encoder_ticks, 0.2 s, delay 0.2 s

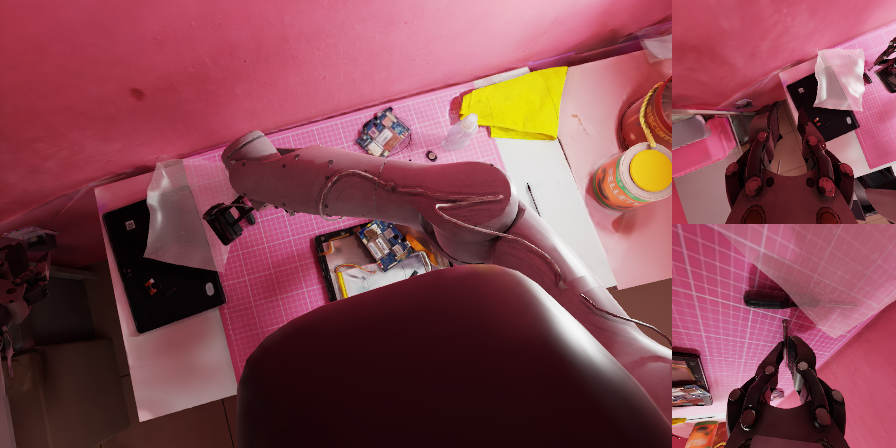R joints -16 -99 -11 -46 -47 -42 54, 444 75 18, 12 4 -99, 92 37 13, 4. L joints 32 15 -9 -116 8 -7 -12, 384 424 218, 66 -24 -71, -34 -94 0, 21. Camera 189 13 1015, 15 -4 -99, -27 -96 0
1869,926,1919,1526,1517,1572,2661,4,2407,2214,1946,730,2135,1972,1908,21

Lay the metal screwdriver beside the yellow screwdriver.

1907,952,1913,1462,1571,1589,2697,0,2407,2214,1946,730,2135,1972,1908,21
